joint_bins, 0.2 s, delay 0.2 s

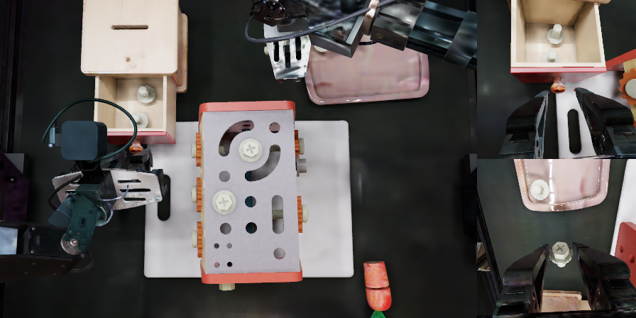R joints -28 29 -15 -9 79 152, 255 -67 94, 10 -15 -98, -100 -4 -9, 30. L joints -12 -1 45 -128 -59 42, 83 176 78, 63 -11 -76, 2 -99 15, 33. Camera 1 4 698, 12 1 -99, 0 -100 -1

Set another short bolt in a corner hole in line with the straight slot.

141 123 121 108 143 117 0 140 115 116 123 120 155 140
